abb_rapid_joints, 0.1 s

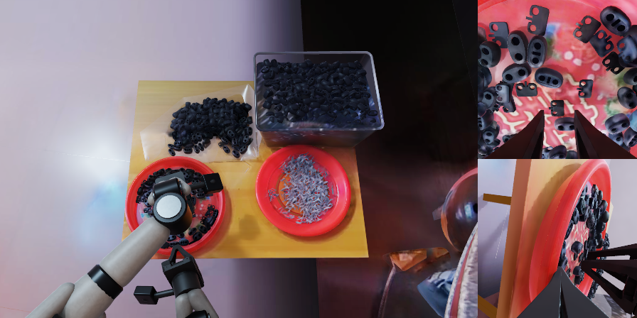R joints -24 21 -83 -96 -44 54 0, 415 79 31, 80 33 -51, 46 21 86, 0. L joints -33 9 -45 -74 -46 59 -79, 518 77 34, -1 -2 -100, -94 -33 2, 26. Camera 282 -76 980, 36 1 -93, 2 -100 -1
T_ROB_R: MoveAbsJ [-23.6,20.5,-82.9,-95.5,-43.9,53.6,0.4], vmax, fine, tool0;
T_ROB_R: g_MoveTo 0.0;
T_ROB_L: MoveAbsJ [-33.3,8.6,-44.5,-74.2,-46.1,58.7,-78.9], vmax, fine, tool0;
T_ROB_L: g_MoveTo 26.0;

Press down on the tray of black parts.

T_ROB_R: MoveAbsJ [-23.3,21.1,-82.8,-95.9,-43.6,53.2,0.2], vmax, fine, tool0;
T_ROB_L: MoveAbsJ [-34.1,8.7,-45.2,-73.8,-45.5,58.7,-78.6], vmax, fine, tool0;
T_ROB_L: g_MoveTo 26.5;
